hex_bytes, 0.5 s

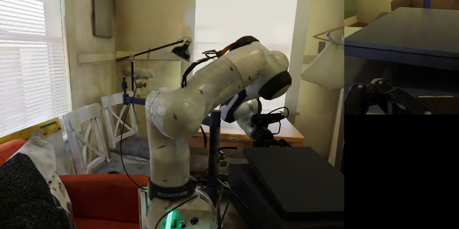R 419 393 949, 24 27 -93, -97 -1 -26, 87. Camera 493, 0 23 97, 100 0 0

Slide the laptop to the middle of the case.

7978C37178956C580300F
